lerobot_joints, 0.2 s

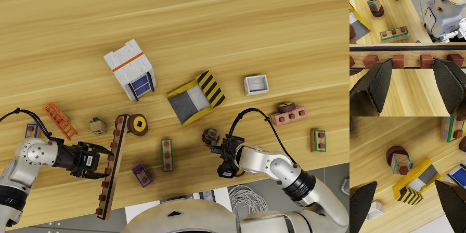R joints 9 -56 15 -39 -52 -29 69, 189 -144 119, 34 20 -92, 32 89 31, 71. L joints -38 83 -61 -3 -38 -18 -74, 182 146 174, -25 -66 -71, -94 35 1, 45. Camera 126 -11 894, 19 -4 -98, -18 -98 0
{"right_j1.pos": 8.6, "right_j2.pos": -55.7, "right_j3.pos": 14.8, "right_j4.pos": -39.4, "right_j5.pos": -51.7, "right_j6.pos": -28.7, "right_j7.pos": 68.6, "right_grip.pos": 88, "left_j1.pos": -37.7, "left_j2.pos": 83.3, "left_j3.pos": -61.2, "left_j4.pos": -3.2, "left_j5.pos": -37.6, "left_j6.pos": -17.8, "left_j7.pos": -73.5, "left_grip.pos": 56}

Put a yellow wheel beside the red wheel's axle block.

{"right_j1.pos": 17.2, "right_j2.pos": -57.2, "right_j3.pos": 14.7, "right_j4.pos": -42.8, "right_j5.pos": -59.4, "right_j6.pos": -28.8, "right_j7.pos": 69.3, "right_grip.pos": 90, "left_j1.pos": -37.7, "left_j2.pos": 83.3, "left_j3.pos": -61.3, "left_j4.pos": -3.2, "left_j5.pos": -37.6, "left_j6.pos": -17.8, "left_j7.pos": -73.5, "left_grip.pos": 0}
